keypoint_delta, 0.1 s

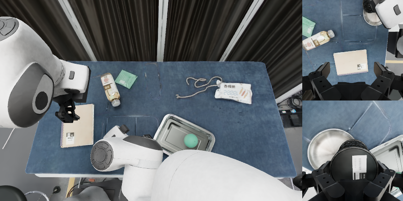R -55 767 91, 22 96 16, 73 -27 63, 85. L -241 541 204, 0 100 0, -2 0 -100, 85. Camera 857, -1 93 37, 100 1 0

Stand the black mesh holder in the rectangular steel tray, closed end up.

R501498500529488525470510475
